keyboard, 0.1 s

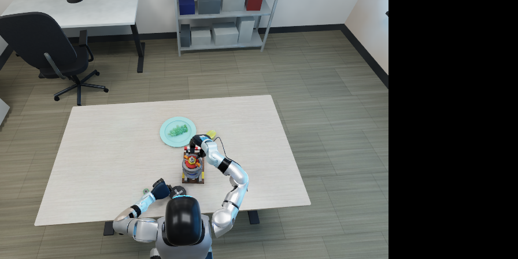R -4 963 504, -55 70 -46, -52 15 84, 31, tips -55 63 113, -52 101 120, -62 49 36. L -194 1202 422, -13 77 63, 97 -3 23, 29, tips 2 63 124, 2 100 130, 42 42 54. Camera 1215, -1 83 56, 100 1 0

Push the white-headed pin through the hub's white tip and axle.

R> x3 L> z6
